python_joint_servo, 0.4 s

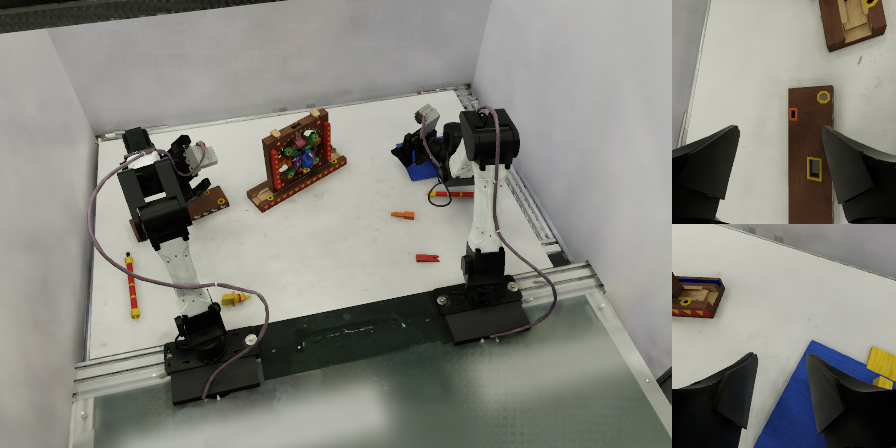R joints -7 118 43 62 -38 -7, 474 -268 66, 85 50 -17, 51 -86 -1, 49. L joints 11 103 69 -25 49 84, 433 291 117, 49 -66 -57, -86 -25 -44, 85. Camera -595 162 1148, 61 -14 -78, -22 -98 0
right.servo_j([-0.127, 2.056, 0.758, 1.078, -0.656, -0.118])
right.gripper.move(0.049)
left.servo_j([0.197, 1.796, 1.205, -0.442, 0.848, 1.461])
left.gripper.move(0.085)

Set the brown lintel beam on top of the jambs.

right.servo_j([-0.135, 2.033, 0.747, 1.065, -0.640, -0.124])
right.gripper.move(0.050)
left.servo_j([0.400, 2.270, 1.723, -1.215, 1.026, 1.823])
